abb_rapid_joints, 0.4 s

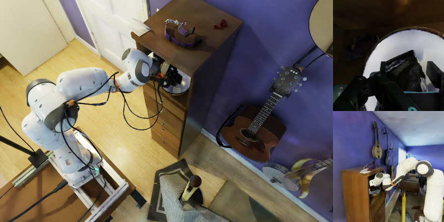R joints -17 1 12 -124 -60 152 -52, 656 -107 330, 54 -45 -71, -84 -23 -49, 61. Camera 108 -554 1327, 33 31 -89, 69 -72 0
MoveAbsJ [-17.3,1.1,11.7,-124.0,-60.3,151.6,-52.0], vmax, fine, tool0;
g_MoveTo 60.8;

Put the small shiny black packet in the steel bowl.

MoveAbsJ [-16.9,8.5,12.1,-118.1,-61.8,149.3,-50.9], vmax, fine, tool0;
g_MoveTo 22.4;
